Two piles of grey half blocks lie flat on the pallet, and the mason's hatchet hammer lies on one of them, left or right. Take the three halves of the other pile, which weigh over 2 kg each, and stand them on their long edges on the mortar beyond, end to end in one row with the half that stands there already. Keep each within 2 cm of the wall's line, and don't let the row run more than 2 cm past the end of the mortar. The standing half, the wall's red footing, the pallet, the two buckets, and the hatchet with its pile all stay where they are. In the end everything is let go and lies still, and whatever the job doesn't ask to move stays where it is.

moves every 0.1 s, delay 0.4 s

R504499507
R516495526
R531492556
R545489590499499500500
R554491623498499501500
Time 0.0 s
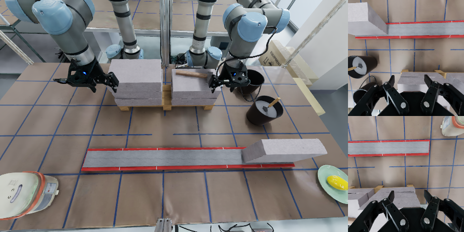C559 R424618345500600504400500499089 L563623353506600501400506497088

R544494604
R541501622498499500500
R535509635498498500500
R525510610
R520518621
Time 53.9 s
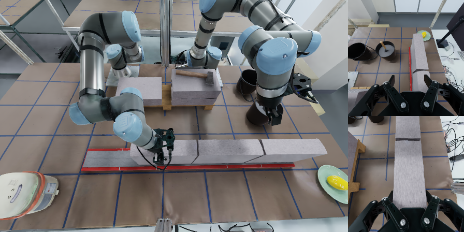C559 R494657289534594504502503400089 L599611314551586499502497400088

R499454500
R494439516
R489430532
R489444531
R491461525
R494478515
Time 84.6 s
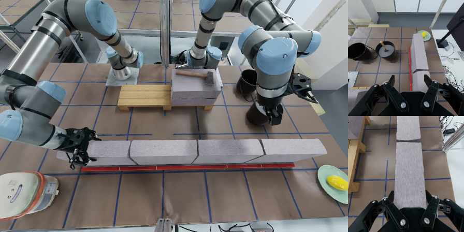C559 R415655288534594503502502400089 L599611314551586499502497400088

R498476512
R498487506
R499494503
R499496501
R499498501
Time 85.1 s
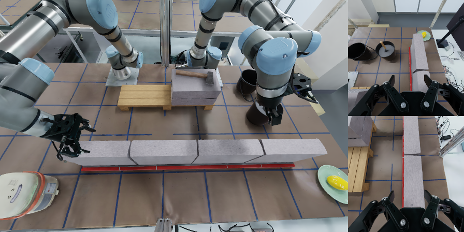C559 R415638293534594503502502400089 L599611314551586499502497400088

hold
hold
hold
hold
hold
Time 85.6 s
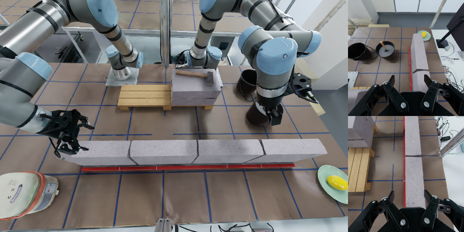C559 R415635295534594502502502400089 L599611314551586499502497400088

hold
hold
hold
hold
hold
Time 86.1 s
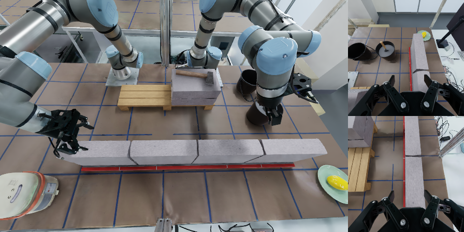C559 R415635295534594502502501400089 L599611314551586499502497400088

hold
hold
hold
hold
hold
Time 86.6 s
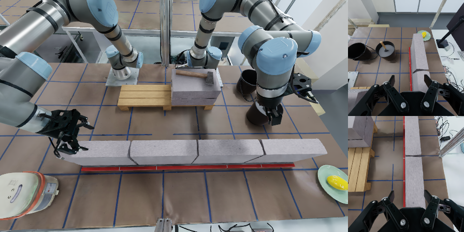C559 R415635295534594502502501400089 L599611314551586499502497400088

hold
hold
hold
hold
hold
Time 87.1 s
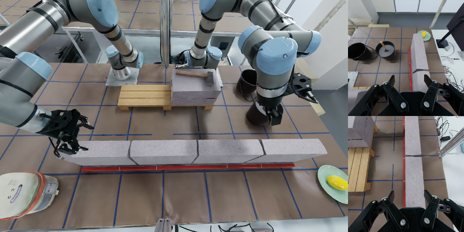C559 R415635295534594502502501400089 L599611314551586499502497400088

done
